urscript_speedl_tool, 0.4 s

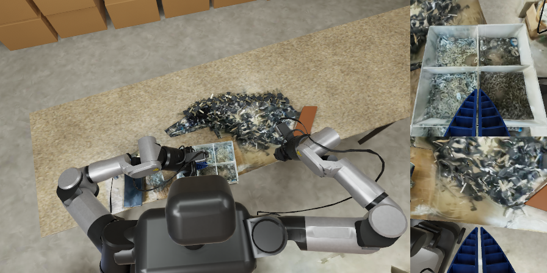R 285 1057 355, -15 94 30, 89 0 46, 4. L -24 1097 310, 67 73 8, 12 0 -99, 2. Camera 1171, -2 93 37, 100 2 0

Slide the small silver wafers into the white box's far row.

speedl(in_tool([0.000, 0.000, 0.000, 0.00, 0.00, 0.00]), a=5) # right
rq_move(248) # right
speedl(in_tool([-0.025, -0.047, -0.025, 0.09, 0.01, -0.10]), a=5) # left
rq_move(255) # left
